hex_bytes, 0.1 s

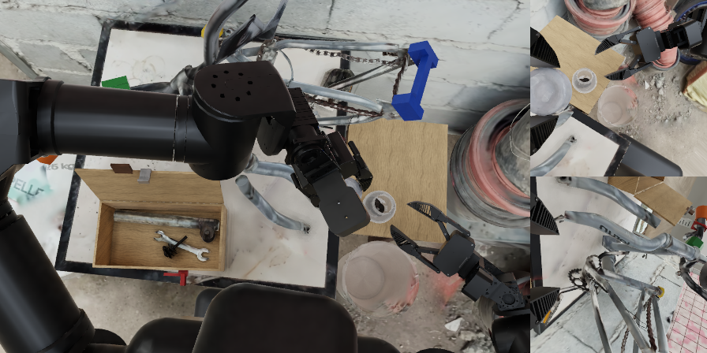R 279 888 113, -76 18 63, 50 -45 74, 55. L 132 711 132, 41 90 -17, -85 31 -42, 51. Camera 1051, 0 98 22, 100 0 0

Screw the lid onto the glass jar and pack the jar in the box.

7397DB8246C379E91069F800800800800800800E4C
